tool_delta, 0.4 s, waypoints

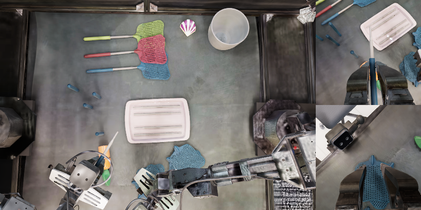R -11 800 -214, -36 85 -37, -71 0 70, 25. L -135 680 -90, 34 77 55, 86 -1 -51, 10. Camera 854, 4 99 10, 100 -4 0

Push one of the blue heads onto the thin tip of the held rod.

R503500542498500501501 L500500500500500500490
